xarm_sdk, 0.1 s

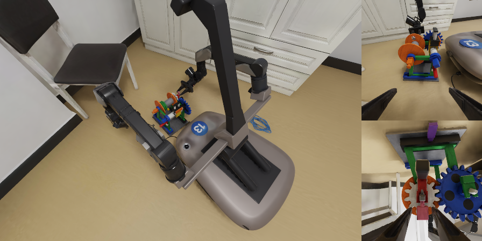R 377 -121 208, 5 98 -17, -99 6 10, 36. L 340 233 241, -1 -71 -71, -100 2 -1, 95. Camera -182 429 1061, 38 -38 -85, -71 -71 0
right.set_servo_cartesian([376.7, -121.1, 207.9, 150.9, 78.6, -122.3])
right.set_gripper_position(317)
left.set_servo_cartesian([340.4, 232.8, 241.3, -179.3, -45.0, -91.6])
left.set_gripper_position(848)

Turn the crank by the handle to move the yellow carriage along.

right.set_servo_cartesian([376.5, -121.0, 208.2, 150.5, 78.7, -122.6])
right.set_gripper_position(319)
left.set_servo_cartesian([340.5, 232.8, 241.1, -179.3, -45.1, -91.6])
